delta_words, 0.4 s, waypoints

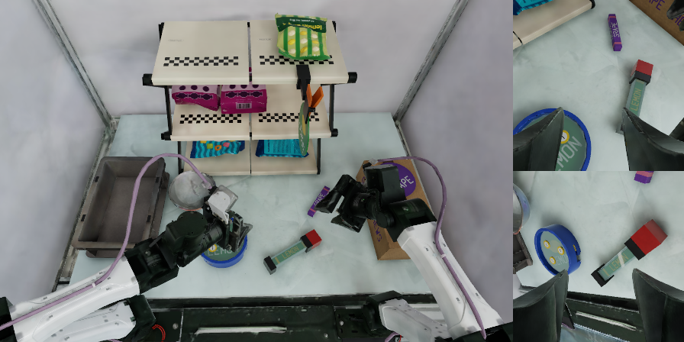R 197 741 376, -40 75 53, 76 60 -27, 63. L -34 710 336, 65 32 69, 76 -13 -64, 54. Camera 925, 1 83 56, 100 -1 0

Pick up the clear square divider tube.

R left 33 down 17 away 47 tipnear 23 tipleft 11 open 1 L right 78 down 121 near 30 tipnear 9 cw 16 tipleft 21 close 1
